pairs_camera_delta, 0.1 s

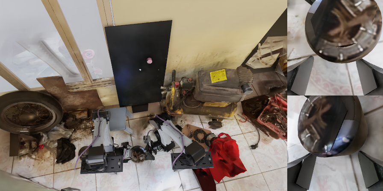R 17 431 1299, -85 42 31, 3 -56 83, 86. L -102 426 1299, 85 19 49, -1 94 -35, 87. Camera 1413, 1 -46 -89

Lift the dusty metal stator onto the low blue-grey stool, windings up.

R: position x=-8 y=-11 z=+9 rotation rx=+0.2 ry=-1.4 rz=+1.5 grip=+1 | L: position x=+5 y=+4 z=-2 rotation rx=-0.2 ry=+2.6 rz=-3.6 grip=+1
